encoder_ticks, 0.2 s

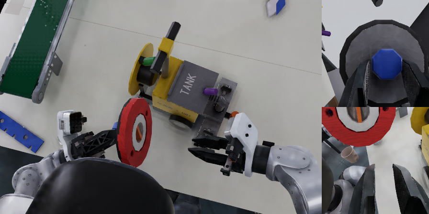R joints -7 -69 1 -29 66 39 54, 184 -79 199, 5 93 -36, 90 -20 -39, 19. L joints 20 14 11 -24 -87 55 -47, 176 67 217, 55 -71 44, -40 24 88, 34. Camera 83 -36 761, 27 7 -96, 24 -97 0
1963,1258,2054,1718,2801,2488,2666,19,2279,2212,2178,1776,1055,2674,1510,34

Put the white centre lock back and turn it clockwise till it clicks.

2220,1363,1878,1841,2600,2169,2771,24,2172,2427,2281,1909,1139,2679,1394,20
